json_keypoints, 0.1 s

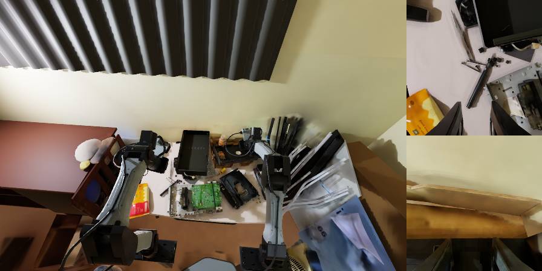R 620 -198 26, 64 22 -74, 30 -95 -2, 33. L 291 238 206, 40 -10 -91, -21 -98 1, 24. Camera -103 31 853, 68 3 -73, 7 -100 2
{"right": {"points": [542.8, -225.0, 114.6, 611.5, -172.9, 27.1, 627.7, -223.3, 25.7]}, "left": {"points": [243.6, 249.6, 315.4, 286.7, 216.6, 206.1, 296.1, 259.7, 205.7]}}

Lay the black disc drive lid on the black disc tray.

{"right": {"points": [541.5, -223.9, 111.2, 608.4, -170.7, 22.8, 624.4, -222.2, 20.4]}, "left": {"points": [243.5, 249.5, 315.6, 286.7, 216.5, 206.4, 296.0, 259.4, 205.9]}}
